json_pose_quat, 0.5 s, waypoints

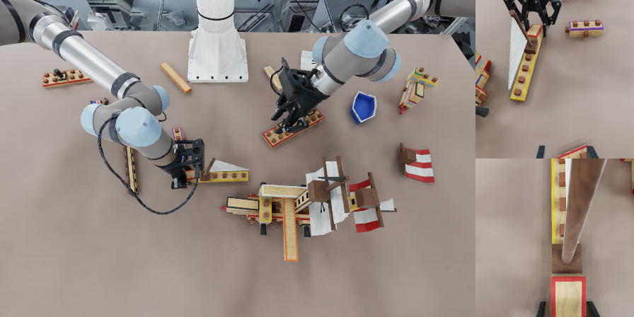R 549 -112 23, 0 18 -98, 100 -1 0, 47. L 436 177 146, 8 -44 -89, -99 -16 -1, 48. Camera 803 7 704, -42 7 -91, 6 100 5
{"right": {"position": [0.549, -0.112, 0.023], "rotation": [0.061, -0.708, -0.701, -0.064], "gripper": 0.047}, "left": {"position": [0.436, 0.177, 0.146], "rotation": [0.148, 0.740, -0.632, 0.179], "gripper": 0.048}}

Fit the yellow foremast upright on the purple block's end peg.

{"right": {"position": [0.550, -0.119, 0.017], "rotation": [0.061, -0.709, -0.700, -0.063]}, "left": {"gripper": 0.047}}
